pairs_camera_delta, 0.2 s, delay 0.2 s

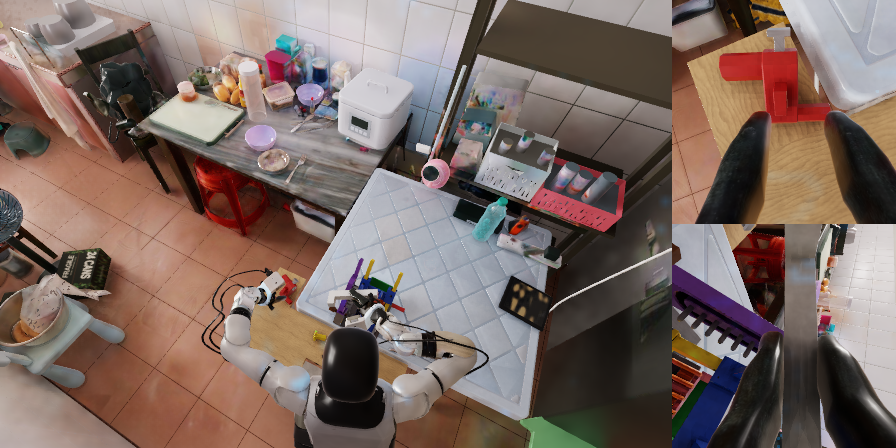R 54 215 1055, -59 -41 69, -22 -75 -63, 18. L -191 237 1205, 49 10 87, 63 65 -43, 33. Camera 1199, 2 -57 -82

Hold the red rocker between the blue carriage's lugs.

R: position x=+30 y=-58 z=-4 rotation rx=-4.3 ry=-1.6 rz=+10.9 grip=-18 | L: position x=-10 y=-7 z=+3 rotation rx=+2.0 ry=-0.8 rz=-2.5 grip=+1
